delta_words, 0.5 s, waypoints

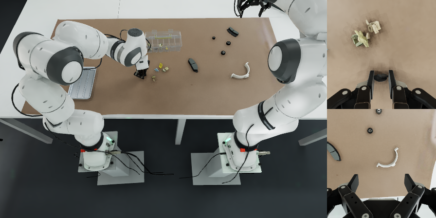R 418 650 819, 6 100 -6, 100 -6 -4, 87. L -144 973 703, 0 100 0, -53 0 -85, 25. Camera 987, -2 90 43, 100 2 0

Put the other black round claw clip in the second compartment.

R open 1 L right 6 up 85 away 3 ccw 16 close 25
